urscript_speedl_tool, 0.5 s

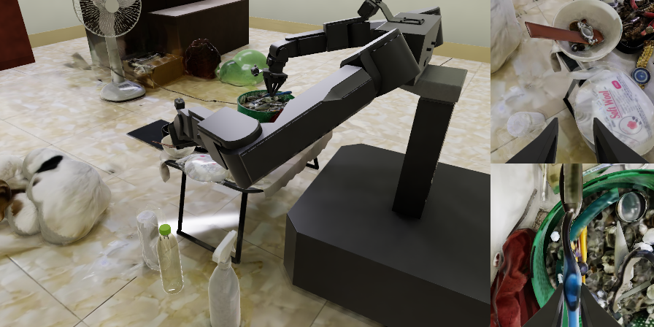R 104 559 1477, -15 98 -9, -40 2 91, 15. L -185 548 1019, -26 77 59, 91 0 41, 32. Camera 675, 0 52 86, 100 0 0

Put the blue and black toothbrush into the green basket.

speedl(in_tool([-0.051, 0.047, 0.121, 0.02, 0.00, -0.08]), a=5) # right
rq_move(255) # right
speedl(in_tool([0.000, 0.000, 0.000, 0.00, 0.00, 0.00]), a=5) # left
rq_move(170) # left
